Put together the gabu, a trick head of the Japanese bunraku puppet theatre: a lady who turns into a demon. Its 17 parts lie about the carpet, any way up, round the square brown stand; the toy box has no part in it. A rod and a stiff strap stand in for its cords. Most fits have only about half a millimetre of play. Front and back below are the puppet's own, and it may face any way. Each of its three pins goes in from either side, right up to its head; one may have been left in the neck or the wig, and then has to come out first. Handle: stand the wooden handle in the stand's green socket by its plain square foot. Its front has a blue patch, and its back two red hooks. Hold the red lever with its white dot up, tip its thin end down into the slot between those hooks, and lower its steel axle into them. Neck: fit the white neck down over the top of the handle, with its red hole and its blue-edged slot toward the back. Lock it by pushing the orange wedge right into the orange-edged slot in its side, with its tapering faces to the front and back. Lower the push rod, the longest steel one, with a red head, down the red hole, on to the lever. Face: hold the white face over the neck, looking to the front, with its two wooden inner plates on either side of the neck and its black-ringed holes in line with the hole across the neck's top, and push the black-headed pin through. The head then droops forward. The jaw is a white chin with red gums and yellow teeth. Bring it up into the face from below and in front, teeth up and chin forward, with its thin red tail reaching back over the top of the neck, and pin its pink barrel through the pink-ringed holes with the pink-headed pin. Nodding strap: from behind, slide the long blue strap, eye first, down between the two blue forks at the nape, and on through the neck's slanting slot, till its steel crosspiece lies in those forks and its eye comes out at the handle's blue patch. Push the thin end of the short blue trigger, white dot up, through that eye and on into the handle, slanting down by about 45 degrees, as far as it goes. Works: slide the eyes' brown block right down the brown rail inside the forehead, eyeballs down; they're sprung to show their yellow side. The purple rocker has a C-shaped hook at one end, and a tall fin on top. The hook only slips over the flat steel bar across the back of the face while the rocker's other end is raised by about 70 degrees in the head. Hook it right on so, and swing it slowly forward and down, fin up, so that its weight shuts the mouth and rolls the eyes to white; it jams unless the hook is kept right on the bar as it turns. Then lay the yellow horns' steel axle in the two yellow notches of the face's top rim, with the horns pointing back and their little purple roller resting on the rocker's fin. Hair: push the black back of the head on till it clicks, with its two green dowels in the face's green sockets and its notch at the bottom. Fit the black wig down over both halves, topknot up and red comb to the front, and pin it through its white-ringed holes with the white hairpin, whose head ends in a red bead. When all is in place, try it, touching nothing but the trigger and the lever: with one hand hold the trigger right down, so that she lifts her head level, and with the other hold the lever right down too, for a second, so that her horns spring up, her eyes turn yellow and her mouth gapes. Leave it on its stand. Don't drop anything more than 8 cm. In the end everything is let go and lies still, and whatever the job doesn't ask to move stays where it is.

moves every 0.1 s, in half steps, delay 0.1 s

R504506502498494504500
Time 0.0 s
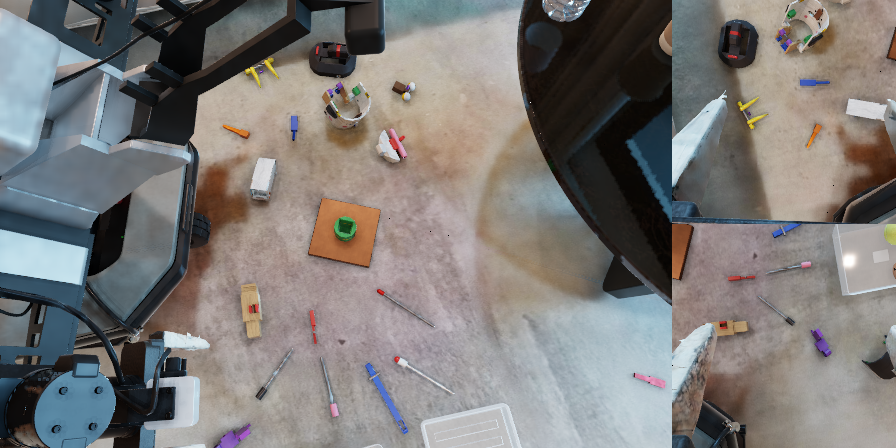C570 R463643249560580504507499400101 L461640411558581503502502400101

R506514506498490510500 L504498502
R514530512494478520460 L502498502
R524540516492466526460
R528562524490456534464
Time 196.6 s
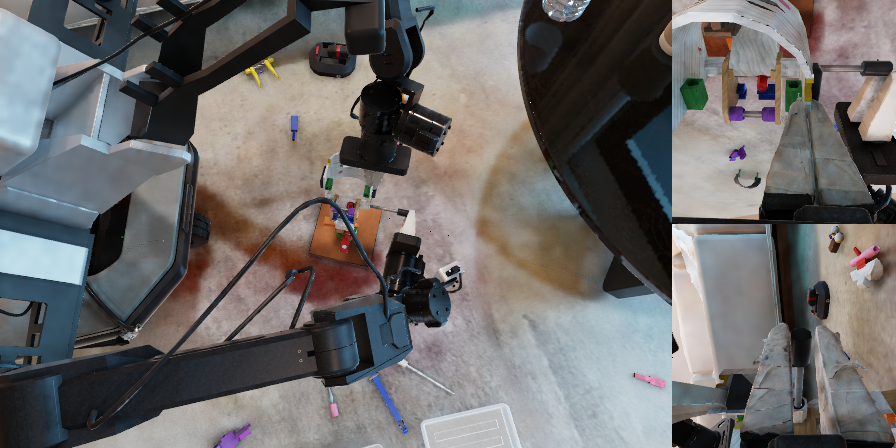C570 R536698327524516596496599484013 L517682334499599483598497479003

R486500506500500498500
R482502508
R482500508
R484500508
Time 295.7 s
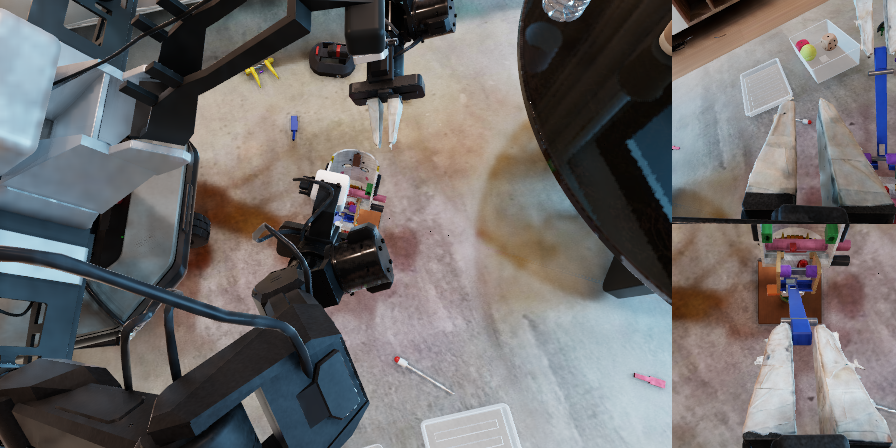C570 R499665310517575565597498477011 L519649336499518402406533507016

R500504502
hold
hold
hold
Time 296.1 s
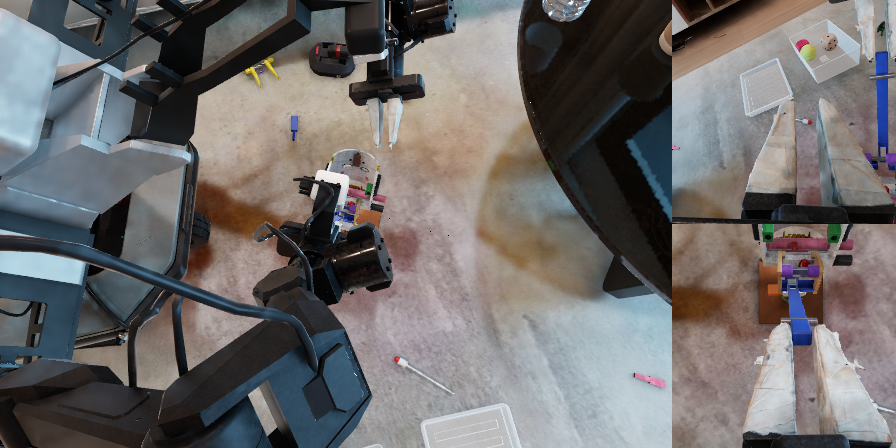C570 R499665310517575565597498477011 L519649336499518402406533507016

R502502502
R502506502
R502508504
R500510504500502502490
R502510504
R500512504500498500490
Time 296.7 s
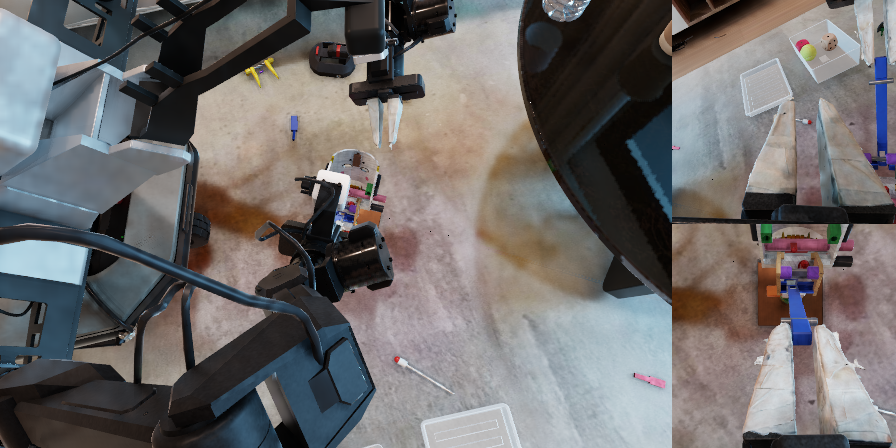C570 R500667311517575565597498477011 L519649336499518402406533507016

R500508502
hold
hold
hold
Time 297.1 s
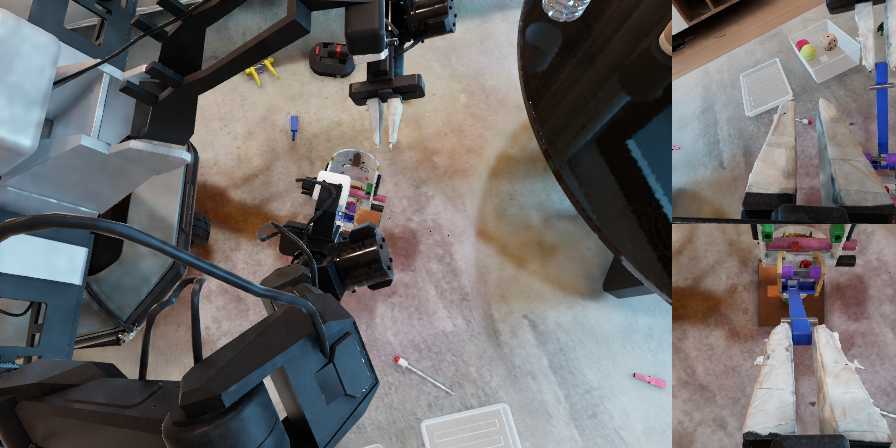C570 R500668311516575565597498478011 L519649336499518402406533507016

R502510504
R504520508498502502490
R504526508
R504524510
R502522508
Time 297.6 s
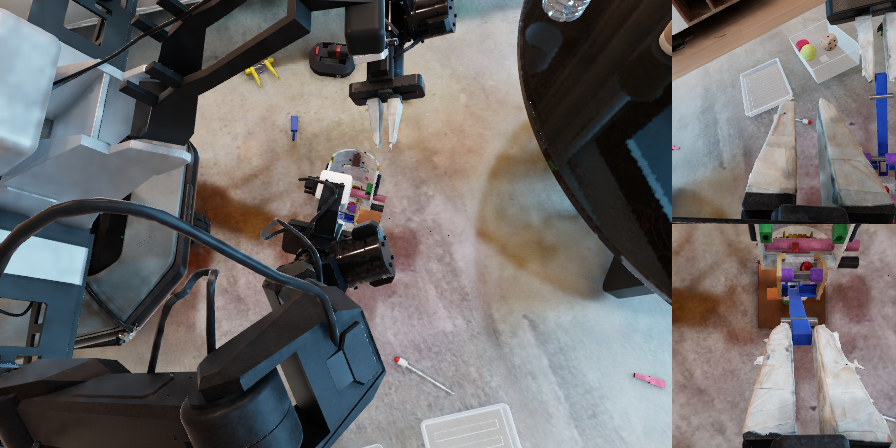C570 R501672313516575564597499478011 L519649336499518402406533507016

R502518508
R502520508
R504522510498500500490
R502522510
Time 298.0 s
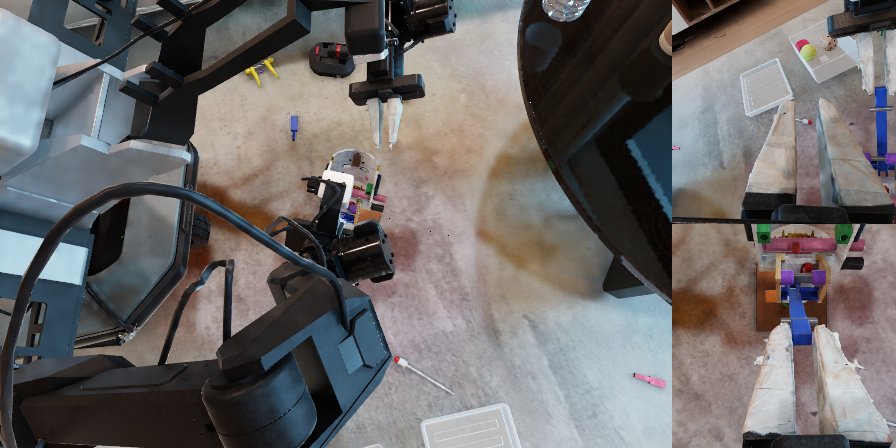C570 R501676315516575564597499478011 L519649336499518402406533507016

R502520510
R502512506
R500506502
hold
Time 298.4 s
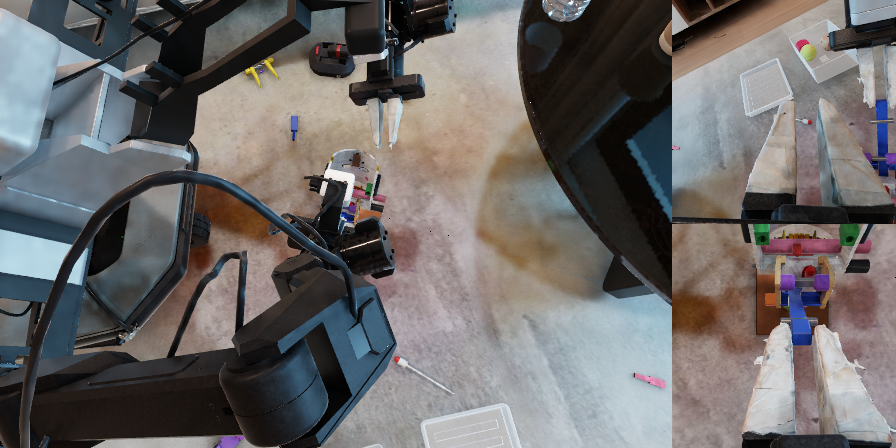C570 R501678317516575564597499478011 L519649336499518402406533507016

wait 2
R500510504496500500490
R502520510
R502526512496500502490
R502524514
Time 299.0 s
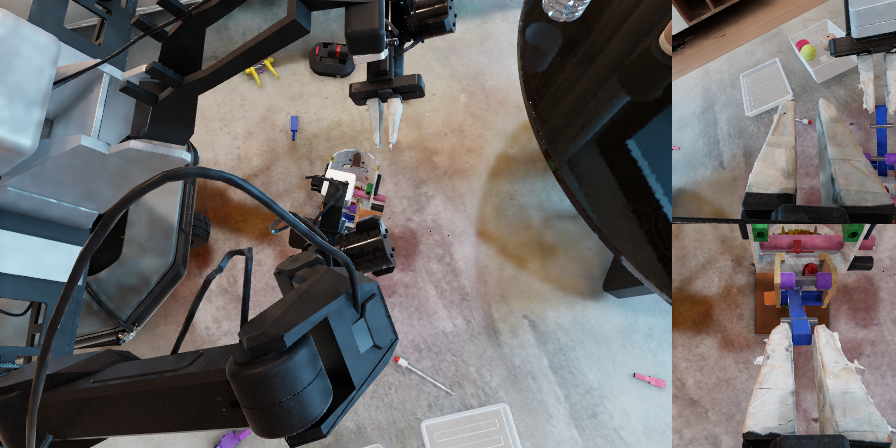C570 R502681317515577563597499478011 L519649336499518402406533507016

R504520512498500500490
R504520512
R502522514
R502526516
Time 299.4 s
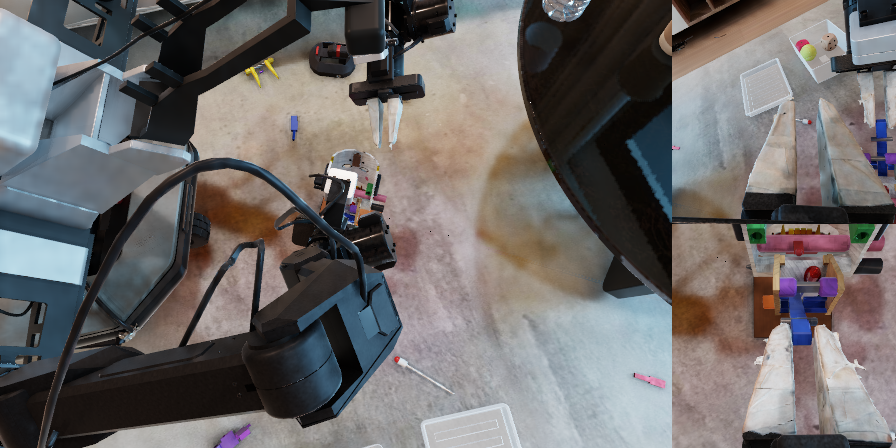C570 R502685320515577562597499478011 L519649336499518402406533507016

R502530516
R504532516
R502526514
R502520508502500500490
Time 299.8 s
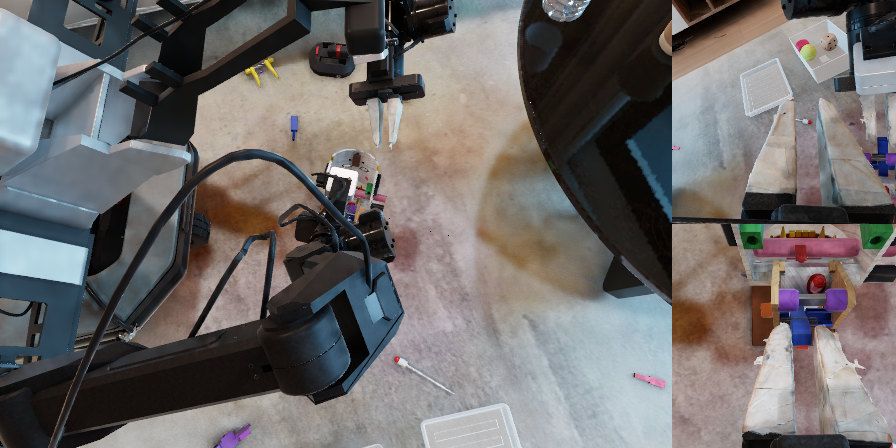C570 R503691323515577562597499477011 L519649336499518402406533507016

R498514502
R496514498502500500490
R496510498
R498506498
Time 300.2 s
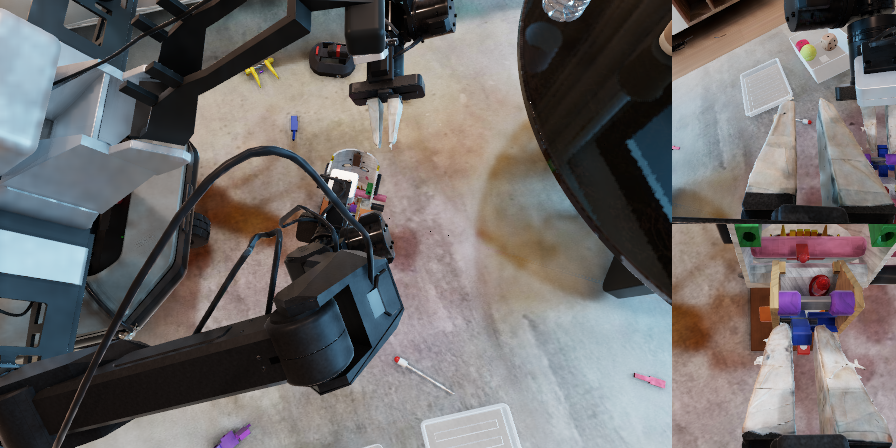C570 R503693323516576563597499477011 L519649336499518402406533507016

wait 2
R498500500
hold
R500498502500500500514
R500498502500500500512
R500498502500500500508
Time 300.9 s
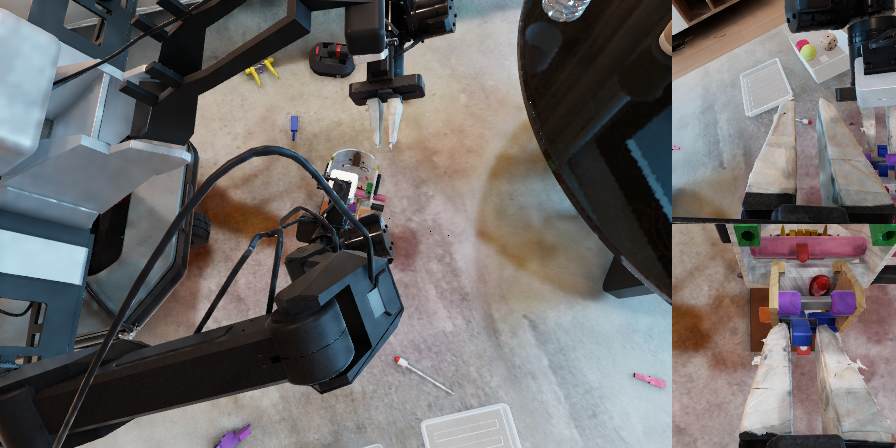C570 R503693323516576563597499477022 L519649336499518402406533507016

hold
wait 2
R496486490
R494474480502500500500
R494464474
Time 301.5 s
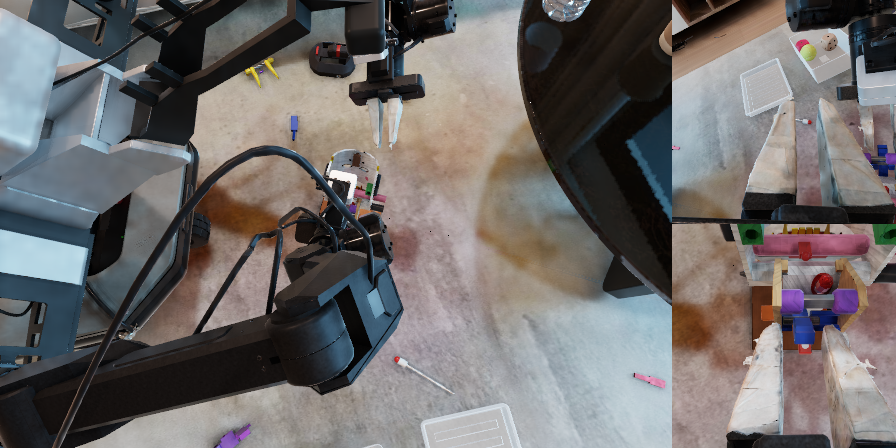C570 R502692322515576563597499477022 L519649336499518402406533507016

R498462470
R498476480
R500490492
hold
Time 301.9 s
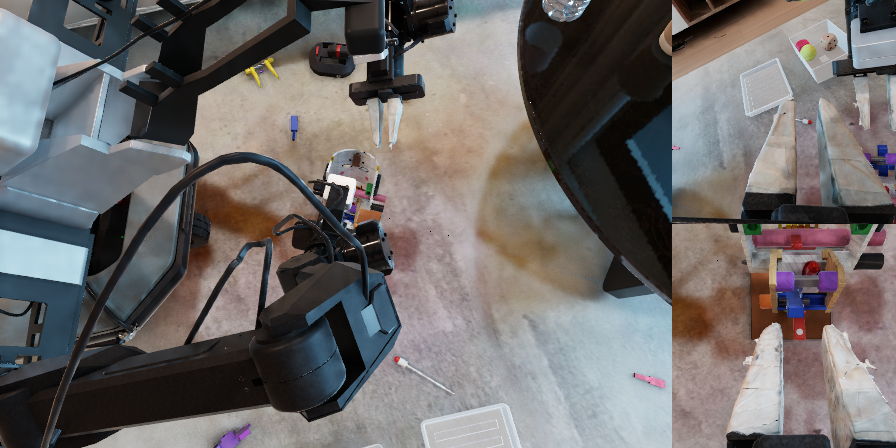C570 R503686318517575563597498476022 L519649336499518402406533507016

hold
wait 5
L496514508504500502514
L490530516508498504514
L476562536520494508508
